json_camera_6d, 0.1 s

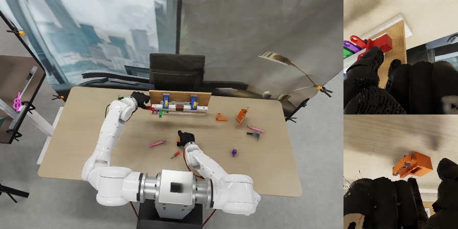R 54 166 1338, -50 31 81, -28 83 -49, 45, tips -33 -123 207, -25 -175 202, -21 -125 110, -6 -125 109, 8 -117 98. L -151 -57 1226, 45 48 75, 0 -84 54, 22, tips -13 128 204, -3 156 196, -19 123 108, -9 124 93, 8 116 92. Camera 1262, 2 -50 -86
{"right": {"position": [0.054, 0.166, 1.338], "rotation": [0.818, 0.474, 0.326, -0.284, 0.825, -0.488], "gripper": 0.045, "thumb": [-0.033, -0.123, 0.207], "index": [-0.025, -0.175, 0.202], "middle": [-0.021, -0.125, 0.110], "ring": [-0.006, -0.125, 0.109], "little": [0.008, -0.117, 0.098]}, "left": {"position": [-0.151, -0.057, 1.226], "rotation": [-0.891, 0.244, 0.384, 0.000, -0.844, 0.536], "gripper": 0.022, "thumb": [-0.013, 0.128, 0.204], "index": [-0.003, 0.156, 0.196], "middle": [-0.019, 0.123, 0.108], "ring": [-0.009, 0.124, 0.093], "little": [0.008, 0.116, 0.092]}}

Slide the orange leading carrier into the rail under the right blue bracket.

{"right": {"position": [0.049, 0.168, 1.344], "rotation": [0.819, 0.473, 0.325, -0.283, 0.825, -0.488], "gripper": 0.043, "thumb": [-0.033, -0.123, 0.207], "index": [-0.025, -0.175, 0.202], "middle": [-0.021, -0.125, 0.110], "ring": [-0.006, -0.125, 0.109], "little": [0.008, -0.117, 0.098]}, "left": {"position": [-0.150, -0.057, 1.226], "rotation": [-0.891, 0.243, 0.383, 0.000, -0.845, 0.535], "gripper": 0.025, "thumb": [-0.012, 0.129, 0.204], "index": [-0.002, 0.156, 0.196], "middle": [-0.019, 0.123, 0.108], "ring": [-0.009, 0.124, 0.093], "little": [0.008, 0.116, 0.092]}}
